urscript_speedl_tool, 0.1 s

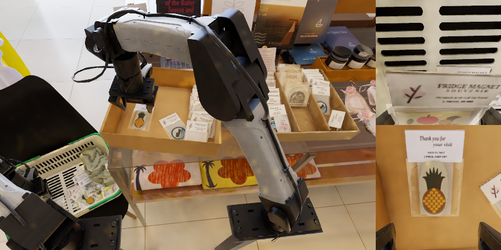R -119 497 395, 1 100 2, 100 -1 -10, 70. L -526 897 251, 12 99 -8, 86 -6 50, 64. Camera 572, 4 82 56, 100 -4 0

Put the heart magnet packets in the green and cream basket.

speedl(in_tool([0.000, 0.000, 0.000, 0.00, 0.00, 0.00]), a=5) # right
rq_move(74) # right
speedl(in_tool([0.003, -0.003, 0.028, 0.00, 0.00, 0.00]), a=5) # left
rq_move(100) # left
